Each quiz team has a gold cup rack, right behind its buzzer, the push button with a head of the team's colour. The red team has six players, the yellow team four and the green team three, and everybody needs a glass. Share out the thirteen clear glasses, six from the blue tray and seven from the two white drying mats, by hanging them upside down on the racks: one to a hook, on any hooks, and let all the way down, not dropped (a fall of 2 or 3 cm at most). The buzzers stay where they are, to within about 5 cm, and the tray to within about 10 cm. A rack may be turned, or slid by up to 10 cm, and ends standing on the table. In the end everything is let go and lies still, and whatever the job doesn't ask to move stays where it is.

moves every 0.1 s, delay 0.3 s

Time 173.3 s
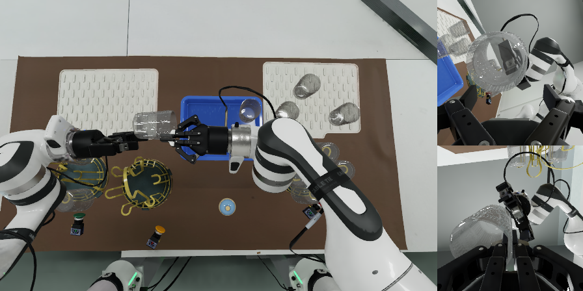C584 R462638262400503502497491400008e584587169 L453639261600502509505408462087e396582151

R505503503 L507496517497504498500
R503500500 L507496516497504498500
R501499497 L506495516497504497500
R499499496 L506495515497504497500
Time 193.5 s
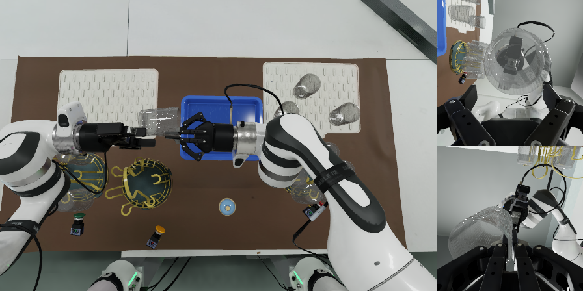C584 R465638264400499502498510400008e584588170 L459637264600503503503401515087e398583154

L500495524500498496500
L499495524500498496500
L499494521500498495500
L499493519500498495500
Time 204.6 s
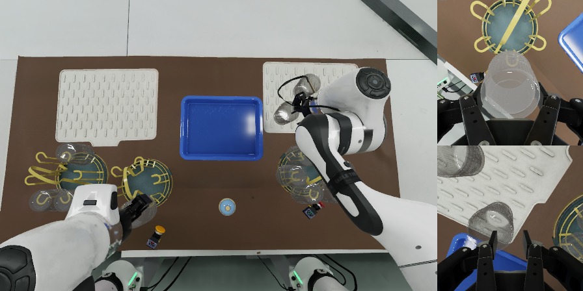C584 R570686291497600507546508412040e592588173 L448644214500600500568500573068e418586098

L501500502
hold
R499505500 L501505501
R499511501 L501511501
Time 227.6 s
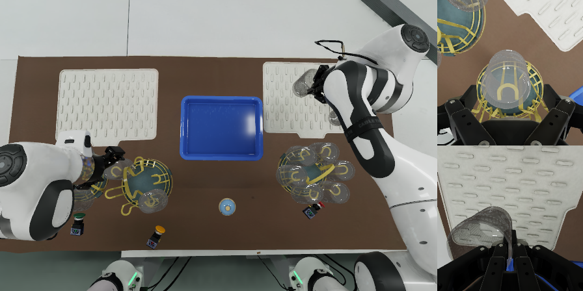C584 R581683315482598506506508400007e595601192 L416674243502600499567499574087e405578127

R463469458499500524493 L528458501505506483500
R466476460499500522493 L536465502505508481500
R469480461499500520493 L540471502505508481500
R474485465499500516493 L536477502505508484500
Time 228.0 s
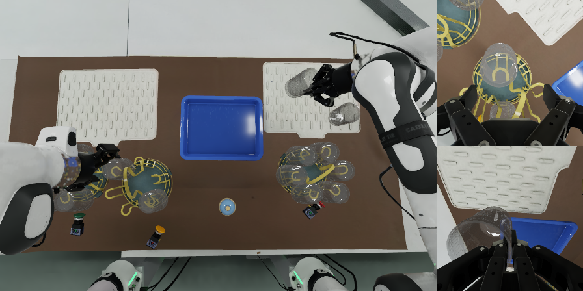C584 R570669308458591505505508400007e598595185 L420661244510599503566491574087e405578123

R475486466499500516493 L538481504506508484500
R474485466499500517493 L540482507507507484500
R476486467499500516493 L537485507507507485500
R476486466499500516493 L538487508507507484500
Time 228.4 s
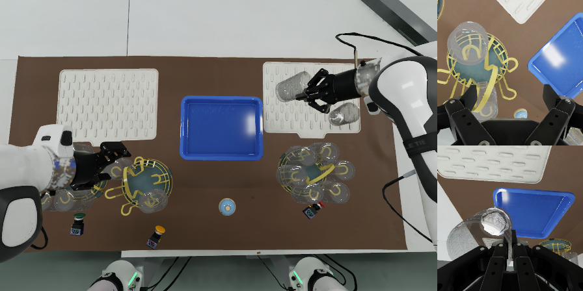C584 R561662301440580504503508400007e600591180 L433653246529595507567475570087e404578122

R475485465499501516493 L539489508507507483500
R477486467499501515493 L536492508507506485500
R476486466499501515493 L537494509507506485500
R475486465499500516493 L539493509507506484500
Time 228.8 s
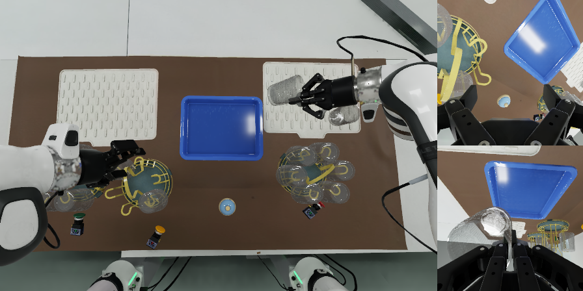C584 R553657296427569503503508400007e601589176 L446648248545588511565459564087e403578122

R477487466499500515493 L537493509507506485500
R477487465498501515493 L538493509507507484500
R476486465498501516493 L540492510508507483500
R477488466498501515493 L536493509507506485500
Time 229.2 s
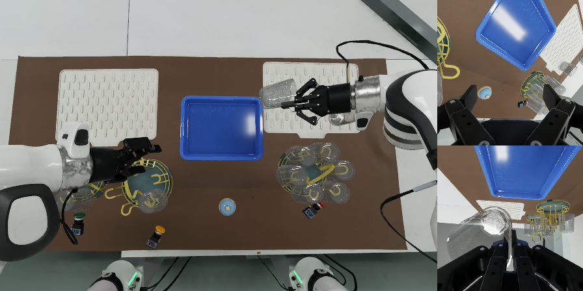C584 R545652291417556503501507400007e601586173 L459645250560578514559444558087e402578124

R477488465499501515493 L538493510507506485500
R476487464499501516493 L540491511508506484500
R478488465498501515493 L538490511508506485500
R478489465498501515493 L540489513508506484500
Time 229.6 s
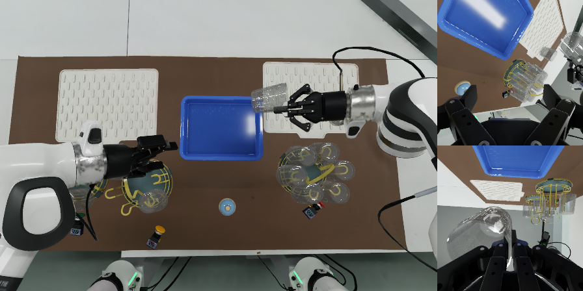C584 R538647285409541502500507400007e601585170 L471643253574566515551431552087e402578128

R478489466498501515493 L542487514508506483500
R480490468498500514493 L540487515508506485500
R482492469498500514493 L542488516508506485500
R483493470498501514493 L544487517509506484500
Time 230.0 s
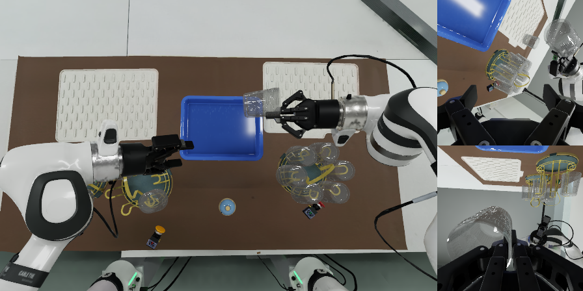C584 R532642281404527502500506400007e601584167 L482641254583553514542422546087e402578131

R485495472498501512493 L542487515508506484500
R488498474498501510493 L544487514509507483500
R491498475498501507493 L546485514509508481500
R494499478498500505493 L539486512508507484500
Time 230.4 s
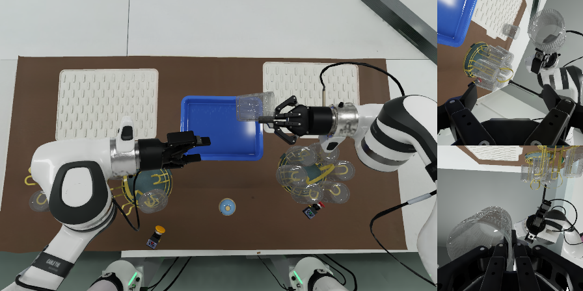C584 R525638276400509502499506400007e601583166 L496638257592536514528412538087e404579139

R496501480497500503493 L539487514508507483500
R497502481 L539487515509507482500
R498503483 L533489517509506483500
R498504483 L527493520507505487500
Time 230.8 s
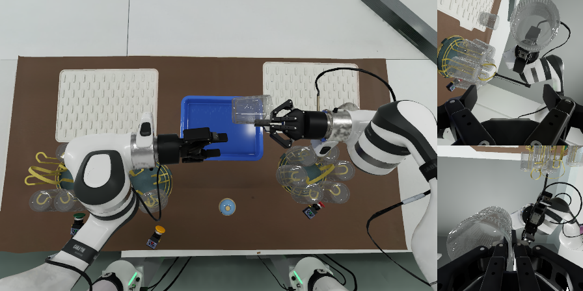C584 R523636274400501501499505400007e601583166 L507635260598519511514406532087e407581148

R498504483 L516496525506504491500
R499504484 L509497528505503495500
R500504488 L504497528504502496500
R501504493 L501497526504502497500
